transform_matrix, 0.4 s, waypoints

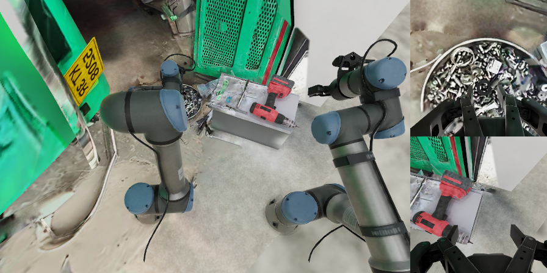R 378 -368 402, 47 -1 -88, -1 -100 0, 88. L 610 234 53, 27 -1 -96, -5 -100 0, 44. Camera -160 46 1068, 45 2 -89, 6 -100 0
right matrix: 0.883 -0.014 0.469 0.378 -0.012 -1.000 -0.008 -0.368 0.469 0.001 -0.883 0.402; gripper: 0.088
left matrix: 0.962 -0.049 0.269 0.610 -0.048 -0.999 -0.011 0.234 0.269 -0.002 -0.963 0.053; gripper: 0.044

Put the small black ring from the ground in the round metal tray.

left matrix: 0.961 -0.049 0.271 0.612 -0.048 -0.999 -0.011 0.234 0.271 -0.003 -0.963 0.109
